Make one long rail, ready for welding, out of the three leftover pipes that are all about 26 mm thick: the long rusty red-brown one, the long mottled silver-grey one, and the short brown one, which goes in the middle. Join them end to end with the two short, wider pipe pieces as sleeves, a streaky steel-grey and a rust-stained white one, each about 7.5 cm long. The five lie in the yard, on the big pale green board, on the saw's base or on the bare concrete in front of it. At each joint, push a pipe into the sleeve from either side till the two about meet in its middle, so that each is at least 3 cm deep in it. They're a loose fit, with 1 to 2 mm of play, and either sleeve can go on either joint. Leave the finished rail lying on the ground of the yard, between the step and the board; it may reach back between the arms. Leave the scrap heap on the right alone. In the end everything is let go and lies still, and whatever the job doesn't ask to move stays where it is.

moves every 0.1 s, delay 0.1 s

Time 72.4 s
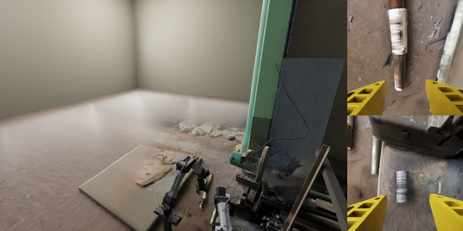C518 R594750498538579549589483458056 L573787582521598501592480466052

R499529504 L495530501
R501525507503499500500 L494534498
R502518511505499499500 L496529499
R502519511505499499500 L500525501
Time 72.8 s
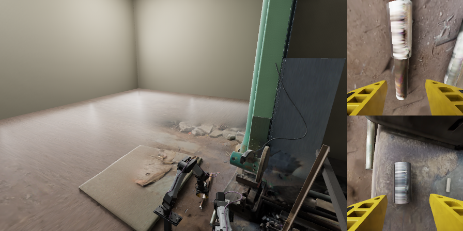C518 R594762497538580546589482459056 L572796582521598500592480466052

R500510510505499500500 L499518501
R501506510505499500500 L499517499
R502505510506499500500 L499515498
R502509507504499500500 L498516497
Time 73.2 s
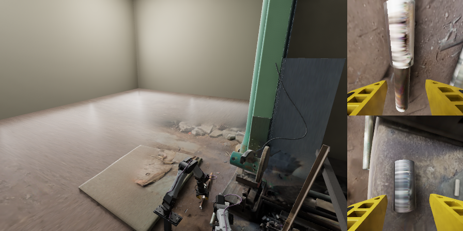C518 R595766498539580547589481458056 L573799583522598501592480466052

R500508506504498501500 L498516496
R499505508504498501500 L497515496
R498502508504498501500 L497512496
R498503507504498501500 L497512496
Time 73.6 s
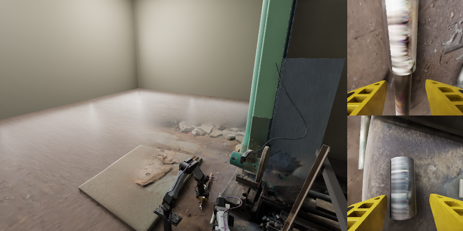C518 R595770497539579547589481458056 L573802583522598502592480466052

R498504507503498501500 L497512496
R499506506503498501500 L497514496
R499503506503498502500 L497512495
R498500506503498502500 L497509495
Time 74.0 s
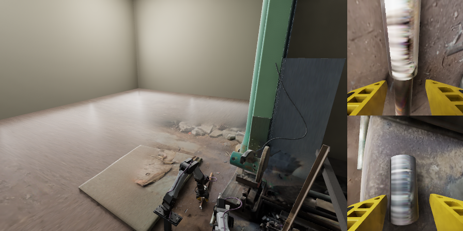C518 R596772497539579547589481458056 L573805583522598501592480466052

R497498507503498502500 L497506496
R496497507503498501500 L497505496
R497497507503498501500 L497505496
R497498506503498501500 L497505495
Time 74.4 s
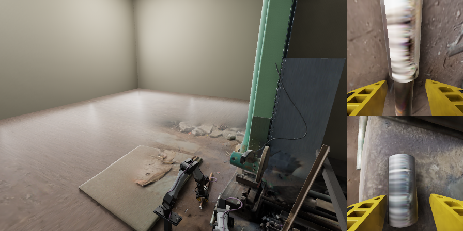C518 R596772497539579547589481458056 L573805583522597502592480466052

R498498505502499501500 L497505496
R498499504 L497505496
R498499502 L498503497
L499502498
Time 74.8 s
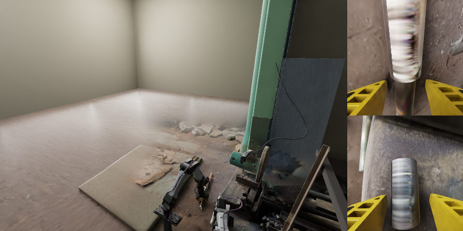C518 R595771499538578549589482459056 L572806582521598501592480466052

hold
hold
hold
hold
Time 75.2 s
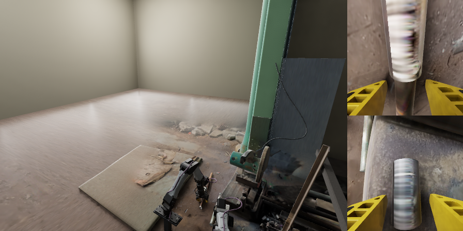C518 R595772499538578549590483459056 L573806582521598501592480466052

hold
hold
R501499500500500500464 L500500500500500500460
R501499500500500500464 L500500500500500500460
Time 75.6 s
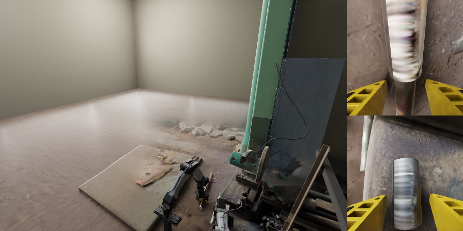C518 R595772499538578549589483459040 L573806582521598501592480466034

R501499500500500500481 L500500500500500500478
R500499500500499500486 L500500500500500500487
R500499500500499500486 L500500500500500500487
R500499501500499500486 L501500500500500500487
hold
